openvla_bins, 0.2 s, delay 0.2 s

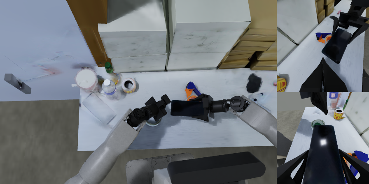R 278 84 1170, -84 13 53, 4 -95 30, 82. L 134 59 1139, 69 -24 68, 52 82 -24, 0. Camera 1253, 0 -27 -96

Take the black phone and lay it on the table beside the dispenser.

151 130 134 130 134 145 115 148 112 138 126 126 136 0
